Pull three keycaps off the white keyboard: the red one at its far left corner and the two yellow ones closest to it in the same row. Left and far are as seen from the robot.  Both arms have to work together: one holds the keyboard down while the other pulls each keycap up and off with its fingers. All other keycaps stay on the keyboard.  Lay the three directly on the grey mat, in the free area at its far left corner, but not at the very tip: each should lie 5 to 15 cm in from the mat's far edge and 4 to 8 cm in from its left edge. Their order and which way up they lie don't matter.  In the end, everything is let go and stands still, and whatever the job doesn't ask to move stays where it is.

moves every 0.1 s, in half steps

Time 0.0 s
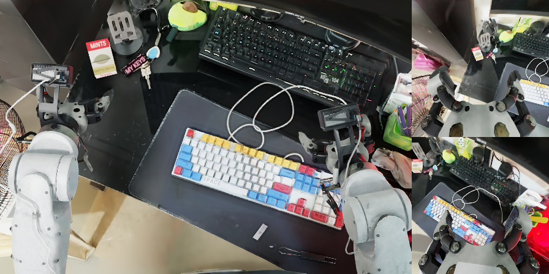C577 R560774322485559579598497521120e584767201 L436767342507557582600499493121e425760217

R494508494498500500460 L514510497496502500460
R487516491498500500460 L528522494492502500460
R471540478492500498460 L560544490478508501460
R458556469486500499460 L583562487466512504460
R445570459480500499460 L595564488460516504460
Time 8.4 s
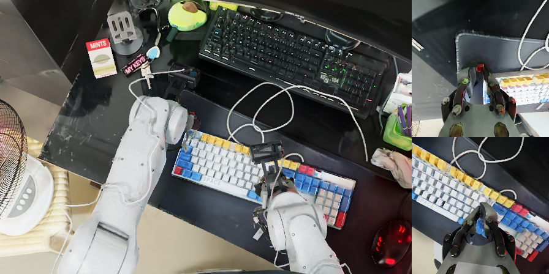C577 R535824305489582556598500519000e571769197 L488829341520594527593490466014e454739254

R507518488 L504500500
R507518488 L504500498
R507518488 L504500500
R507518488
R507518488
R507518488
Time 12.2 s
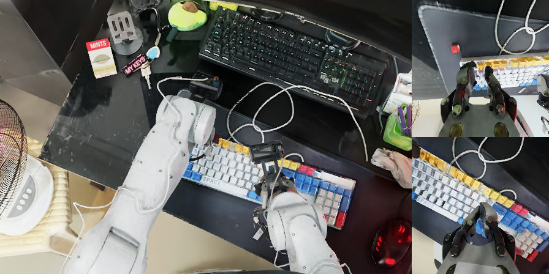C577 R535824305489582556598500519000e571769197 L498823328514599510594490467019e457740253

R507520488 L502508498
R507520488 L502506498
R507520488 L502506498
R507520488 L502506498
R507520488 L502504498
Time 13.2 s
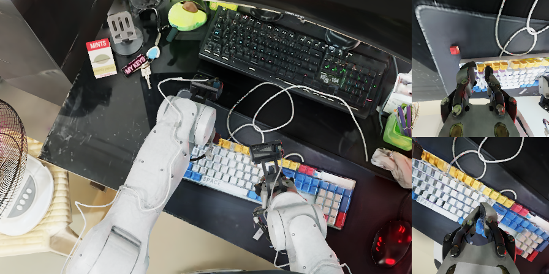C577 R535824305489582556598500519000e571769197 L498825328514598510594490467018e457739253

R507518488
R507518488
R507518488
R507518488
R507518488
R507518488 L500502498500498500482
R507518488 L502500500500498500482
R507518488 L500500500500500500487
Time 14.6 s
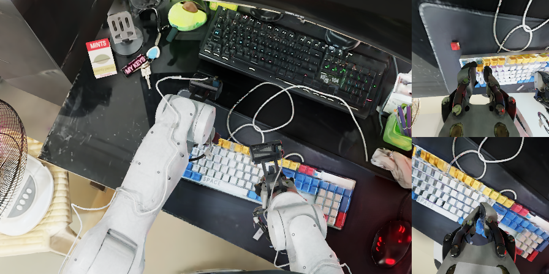C577 R535824305489582556598500519000e571769197 L498820327514599510594490467014e455741252

R507516488 L445486521e458498509
R507518488 L427498523e455494511
R507518488 L422500527
R507518488 L447520521
R507520488 L469536516
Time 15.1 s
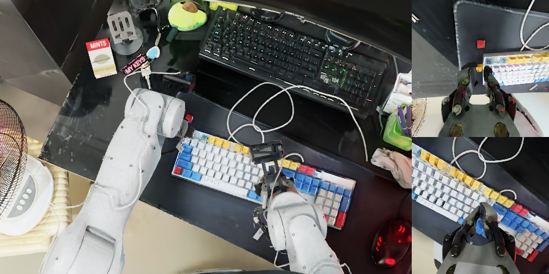C577 R535824305489582556598500519000e571769197 L483823331514598510594490467014e447740253

R507520488 L488536507
R507520488 L496526506
R507520488 L500516506
R507520488 L498512506
R507520488 L498504506
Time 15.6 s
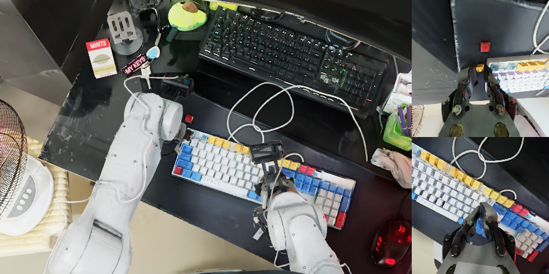C577 R535824305489582556598500519000e571769197 L483830331514598510594489467014e451738255

R507520488 L498498506
R507518488 L498498504
R507518488 L498498504
R507518488 L498498504
R507518488 L498498504
R507518488 L498498504
R507518488
R507518488
R507518488
R507518488 L500498502500500500514
R507516488 L500498500500500500505
R507516488
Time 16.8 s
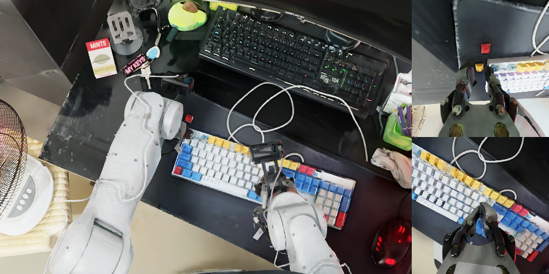C577 R535824305489582556598500519000e571769197 L483829332514598510594490467020e451737256

R507516488
R507518488 L498502498
R507518488
R507518488
R507520488 L500490500
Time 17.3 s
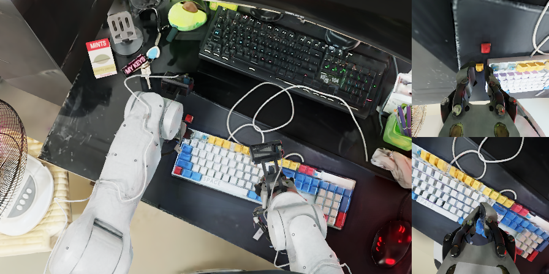C577 R535824305489582556598500519000e571769197 L482829332514599510594490467019e450738255

R507520488 L500478500
R507520488 L504458502
R507520488 L508444502
R507520488 L530456496
R507520488 L551476489
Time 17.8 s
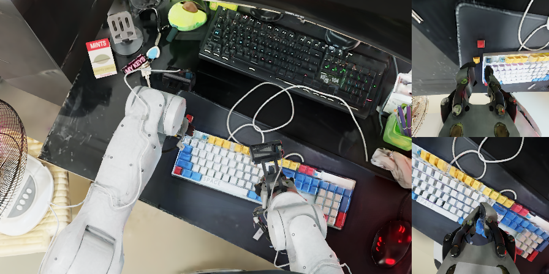C577 R535824305489582556598500519000e571769197 L485820331514599510594490468019e448740253

R507520488 L575492479
R507518488 L589496476
R507518488 L579502479
R507518488 L561508482
R507518488 L529514490
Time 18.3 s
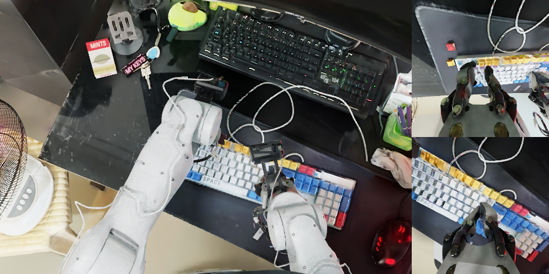C577 R535824305489582556598500519000e571769197 L502820326514598510594490467019e456740252

R507518488 L512516497
R507518488 L500510502
R507518488 Le497492508
R507518488 L504498502
R507518488 L496500504
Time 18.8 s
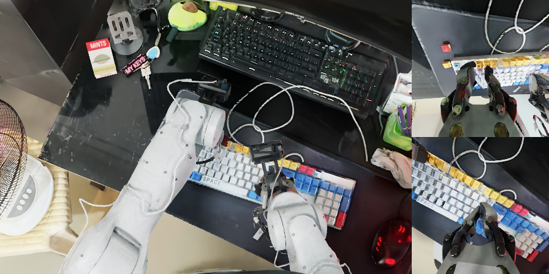C577 R535824305489582556598500519000e571769197 L503822326514599510594490467019e457739253

R507518488
R507516488
R507516488
R507518488
R507518488
R507518488
R507518488
R507520488 L500504500
R507520488 L500508500
R507520488 L500508498
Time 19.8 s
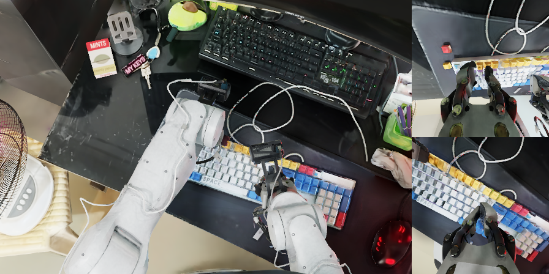C577 R535824305489582556598500519000e571769197 L503823326514598510594490467019e457739253

R507520488 L500508498
R507520488 L502508500
R507518488 L500508498
R507518488 L500506500
R507518488 L500506498
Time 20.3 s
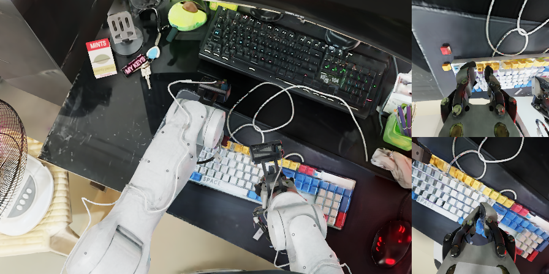C577 R535824305489582556598500519000e570769197 L503824326514598511594490467018e458739254

R507518488 L500504498
R507520488 L500504496
R507520488 L502504496
R507520488 L502502496
R507520488 L502502496
R507520488
R507520488
R507518488
R507518488 L502502498498502500482
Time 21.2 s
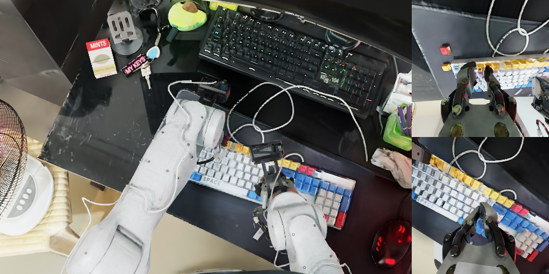C577 R535824305489582556598500519000e570769197 L503825326514598510594490467015e458738254

R507518488 L502500498498502500482
R507518488 L500500500500500500487
R507518488 L500500500500500500487
R507518488 L500494500500500500487
R507518488 L500488500
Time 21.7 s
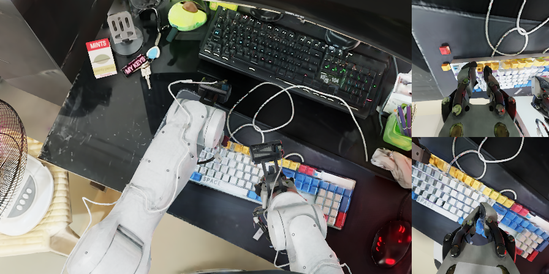C577 R535824305489582556598500519000e570769197 L503824326514599510594490467014e457739253

R507518488 L498478500
R507516488 L496470500
R507516488 L470476504
R507516488 L446484505
R507516488 L420496505e429514492
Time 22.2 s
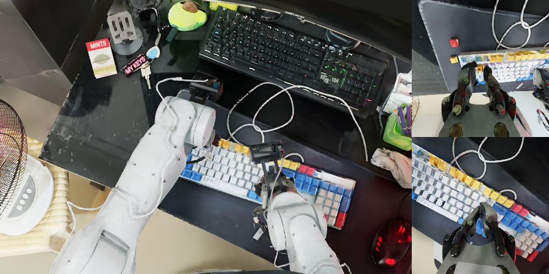C577 R535824305489582556598500519000e570769197 L497819325515598509594489467014e450742252

R507518488 L412500503e425512493
R507518488 L414506505
R507520488 L430508502
R507520488 L458522503
R507520488 L474538504
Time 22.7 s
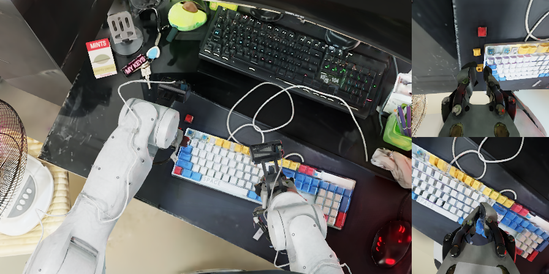C577 R535824305489582556598500519000e570769197 L481823326514598510594490467014e439744250

R507520488 L490538501
R507520488 L496530500
R507520488 L498520502
R507520488 L498516504
R507520488 L496506506
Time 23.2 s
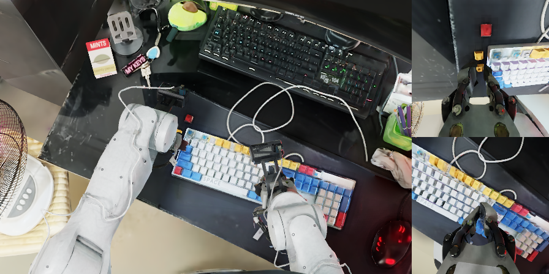C577 R535824305489582556598500519000e570769197 L480829325515598509594489467014e441744250

R507520488 L498500506
R507518488 L496498506
R507518488 L496496506
R507518488 L496496506
R507518488 L496496506
R507518488 L498498506
R507518488 L498498504
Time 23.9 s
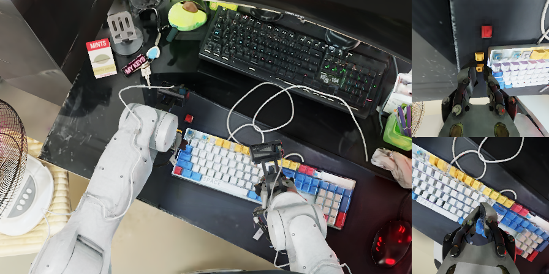C577 R535824305489582556598500519000e571769197 L480829325514598510594490467014e441744250

R507516488
R507516488
R507516488
R507500488494500498540 L500500500500500500514
R507484488494500498540 L500500500500500500505
R508462496498500498540 L500488500
R506444504502500500522 L500476500
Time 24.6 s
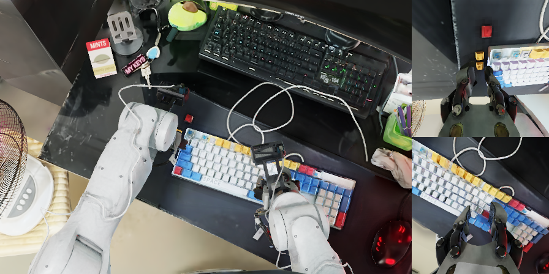C577 R535820303489584553598500520044e571768197 L480828326514599510594490467019e439744249

R510428505502500500509 L500440500508500498500
R516418507 L500410498514500495500
R519426511 L500404492523500491500
R519440511 L499412484529500488500
R514462507 L495444480521500491500e433508460
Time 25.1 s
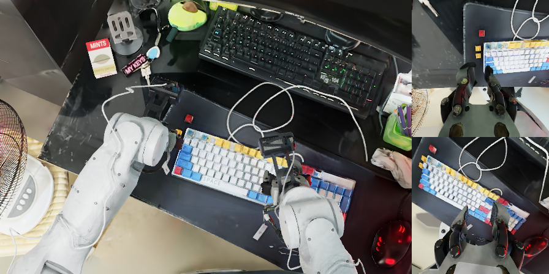C577 R538804303489584553598500520049e572769199 L479807324519595526593490466019e426748241

R510474505 L497464484512500495500e453494483
R506488502 L498486492
R504494504 L504494498
R502498502
R502500502
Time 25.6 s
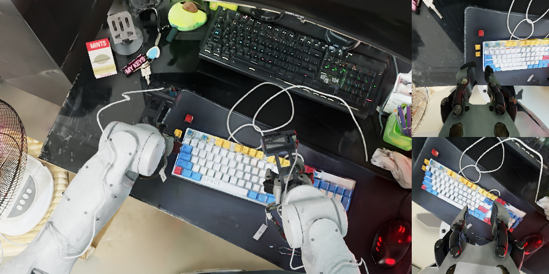C577 R539801304489584553598500519049e573769200 L479804323520593529593491465019e421748239

hold
hold
hold
hold
hold
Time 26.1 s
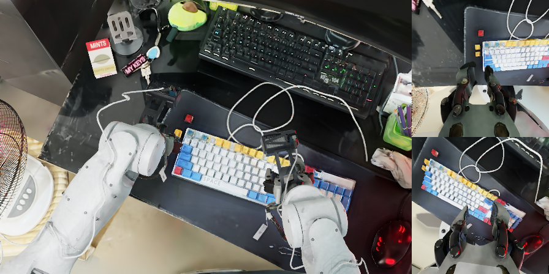C577 R539801304489584553598500520049e573769200 L479804323520593529593491465019e421748239

hold
hold
hold
hold
hold
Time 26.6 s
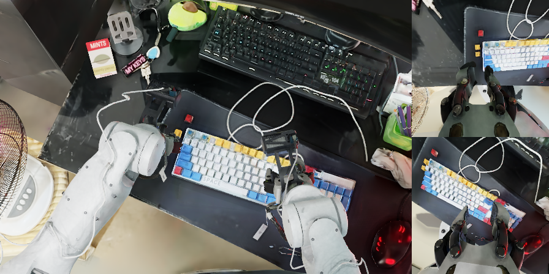C577 R539801304489584553598500520049e573769200 L479804323520593529593491465019e421748239

done
